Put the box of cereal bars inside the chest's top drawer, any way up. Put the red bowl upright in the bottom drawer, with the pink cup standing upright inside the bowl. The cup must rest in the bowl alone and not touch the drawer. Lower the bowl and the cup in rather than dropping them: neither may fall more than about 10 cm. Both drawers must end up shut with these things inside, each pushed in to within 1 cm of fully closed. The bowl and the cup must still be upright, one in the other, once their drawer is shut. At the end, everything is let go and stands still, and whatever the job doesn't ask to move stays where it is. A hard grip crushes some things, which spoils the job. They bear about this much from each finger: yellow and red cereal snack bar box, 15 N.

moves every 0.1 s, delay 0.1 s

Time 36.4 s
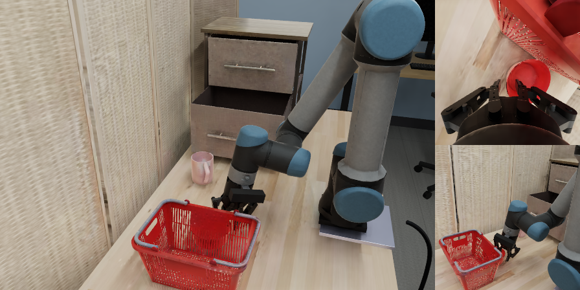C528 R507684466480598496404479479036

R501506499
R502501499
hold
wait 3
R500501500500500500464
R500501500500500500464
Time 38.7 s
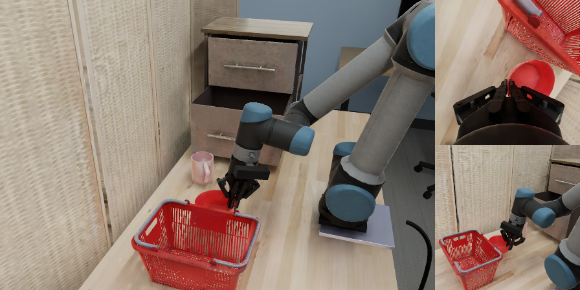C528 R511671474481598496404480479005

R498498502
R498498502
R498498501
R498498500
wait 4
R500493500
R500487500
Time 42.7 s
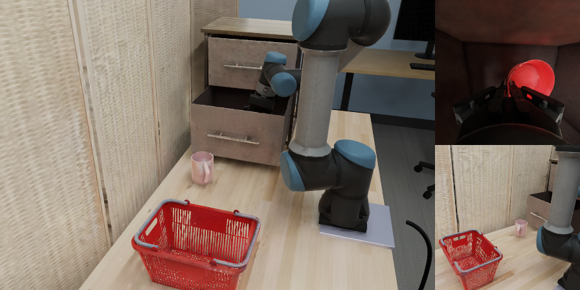C528 R538663584480598507407478529005

R501524498
R501520498
R501512498
R501507498
R501504498499500500519
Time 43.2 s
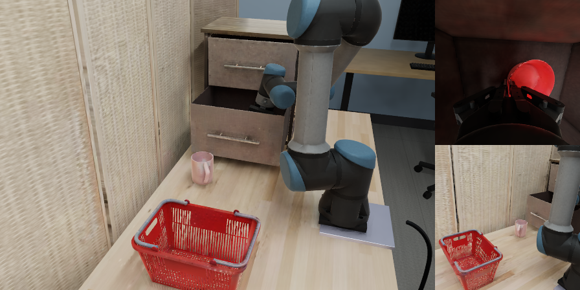C528 R538673585480598507407478529005

R501504498499500500519
R501503498499500499519
R501502498499500499510
hold
hold
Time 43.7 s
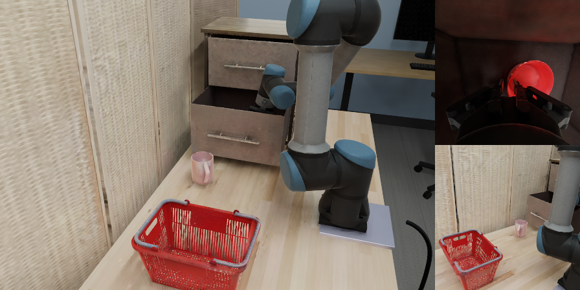C528 R538674584480598506407479529024

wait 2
R501494500
R502487499
R504468499
R505453499
R502434501
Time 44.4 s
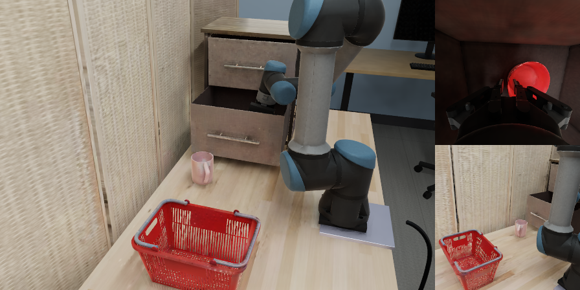C528 R539668583480598505407480529024

R499426501
R497420502
R497421501
R492429495
R487437489
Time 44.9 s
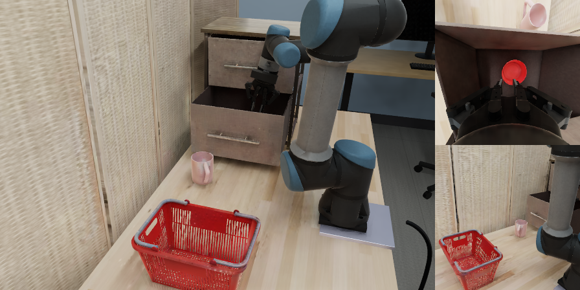C528 R539636583480598505407480529024

R475457473
R467470463
R458486449
R455491445
R450500442
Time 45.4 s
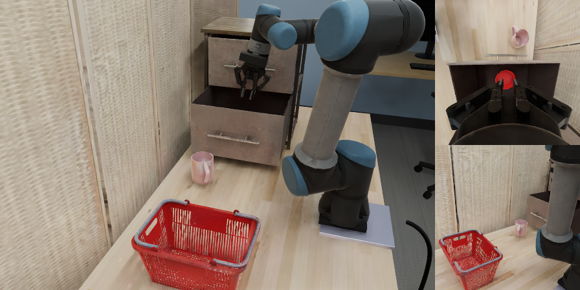C528 R528621571480598506407480529024

R448504445
R446519454500500496512
R445531464499500494512
R446546477498500491512
R448550485497500491500
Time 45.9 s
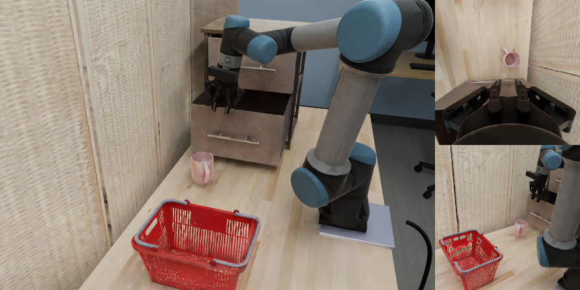C528 R501629548486599505406485530035

R450554490497500490500
R451554491497500491500
R463552494499500493500
R475548496499500496500
R489535499
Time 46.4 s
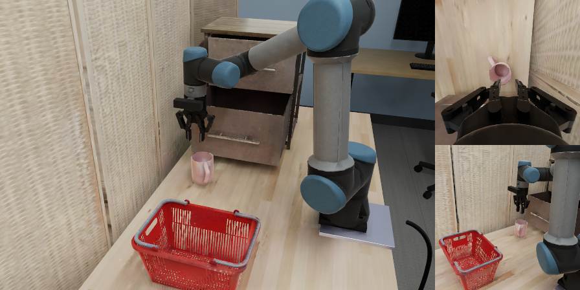C528 R481654544499600500405499530036

R495525499
R499511499
R500505499
hold
hold
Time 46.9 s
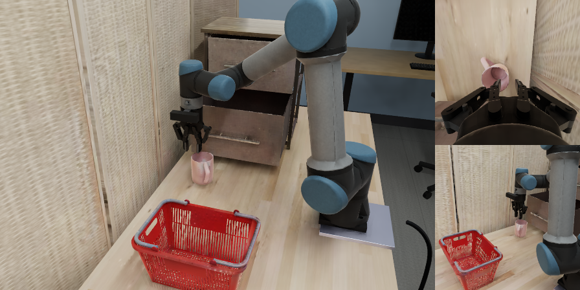C528 R479662544500600500405500530036

R500506499
R500511499
R499523499
R499530498
R499529498
R500522498
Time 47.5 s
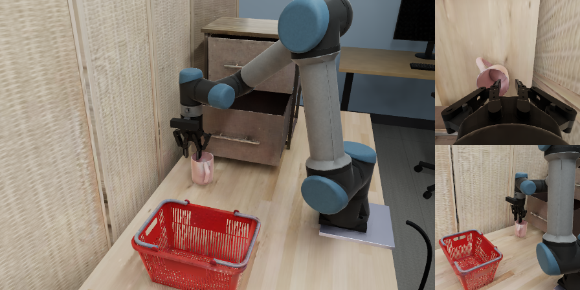C528 R479669544500600500405500530036

R500511499
R500505499
hold
hold
R500500499500500500464
